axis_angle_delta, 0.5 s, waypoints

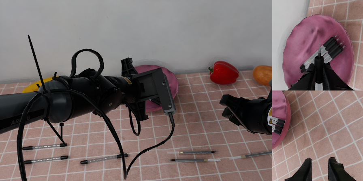R 343 -167 141, 66 23 -72, -25 -83 -50, 17. L 435 21 146, 67 -38 -64, -74 -21 -64, 9. Camera 22 23 557, 70 4 -71, -1 -100 -7

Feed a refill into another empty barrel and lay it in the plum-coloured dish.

right position: -1.0 -5.0 -2.6; rotation: 0.09 0.65 -0.75 25.4; gripper: 1.7
left position: 1.7 -0.5 -2.8; rotation: 0.82 0.27 -0.50 24.5; gripper: 0.5
